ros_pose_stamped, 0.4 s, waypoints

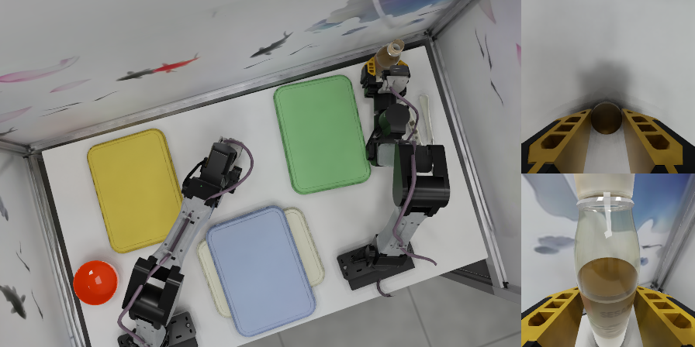R 469 -490 107, 93 -36 -6, -36 -93 -1, 56. L 362 -12 13, 27 -24 -93, -67 -75 0, 36. Camera 230 -65 1212, 7 -3 -100, -34 -94 0
right_pose: {position: {x: 0.4686, y: -0.4905, z: 0.1070}, orientation: {x: 0.715, y: -0.136, z: 0.674, w: 0.124}}
right_gripper: {position: 0.0558}
left_pose: {position: {x: 0.3620, y: -0.0124, z: 0.0129}, orientation: {x: 0.918, y: -0.351, z: 0.172, w: 0.066}}
left_gripper: {position: 0.0355}

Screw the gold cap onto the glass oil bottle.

right_pose: {position: {x: 0.4760, y: -0.4923, z: 0.1378}, orientation: {x: 0.703, y: -0.129, z: 0.688, w: 0.127}}
right_gripper: {position: 0.0145}
left_pose: {position: {x: 0.3592, y: -0.0102, z: 0.0570}, orientation: {x: 0.921, y: -0.352, z: 0.154, w: 0.060}}
left_gripper: {position: 0.0000}
